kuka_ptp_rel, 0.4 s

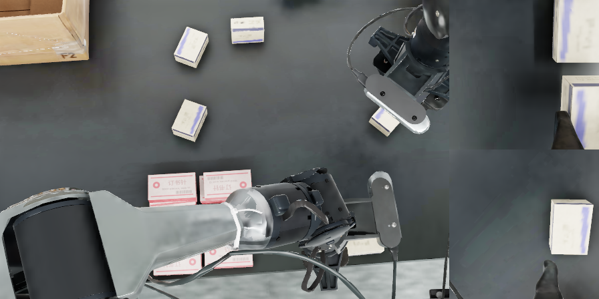R joints 12 104 -61 0 51 -125, 313 -231 106, 0 0 -100, 70 71 0, 53. L joints -70 120 -77 -3 42 17, 118 -108 70, 1 -16 -99, -100 -5 0, 36. Camera -3 -1 853, 31 3 -95, -3 -100 -4

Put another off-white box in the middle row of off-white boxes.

R: PTP_REL {A1 -0.20, A2 7.70, A3 3.21, A4 0.42, A5 -9.91, A6 0.08}
R: GRIP(54.4)
L: PTP_REL {A1 0.42, A2 3.34, A3 1.62, A4 -1.06, A5 -4.79, A6 0.88}
L: GRIP(28.5)
